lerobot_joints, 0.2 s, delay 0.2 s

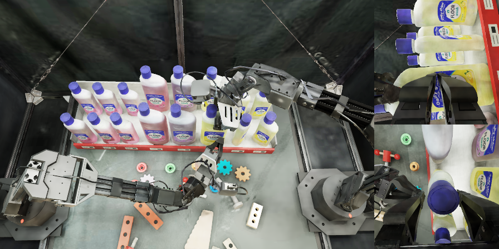R joints -34 2 6 10 65 -32, 211 -100 193, 1 34 -94, 100 -7 -1, 53. L joints -3 37 2 107 60 -38, 164 -117 137, 80 -58 -14, -11 9 -99, 0. Camera -140 -20 875, 44 1 -90, -1 -100 -2
{"right_j1.pos": -34.5, "right_j2.pos": 1.8, "right_j3.pos": 6.4, "right_j4.pos": 9.5, "right_j5.pos": 65.3, "right_j6.pos": -31.9, "right_grip.pos": 98, "left_j1.pos": -2.9, "left_j2.pos": 36.8, "left_j3.pos": 1.6, "left_j4.pos": 107.1, "left_j5.pos": 59.7, "left_j6.pos": -38.4, "left_grip.pos": 0}

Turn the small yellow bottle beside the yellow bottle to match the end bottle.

{"right_j1.pos": -34.7, "right_j2.pos": 0.9, "right_j3.pos": -0.6, "right_j4.pos": 8.8, "right_j5.pos": 72.8, "right_j6.pos": -30.7, "right_grip.pos": 100, "left_j1.pos": -2.9, "left_j2.pos": 38.7, "left_j3.pos": -1.9, "left_j4.pos": 106.1, "left_j5.pos": 59.0, "left_j6.pos": -36.5, "left_grip.pos": 0}
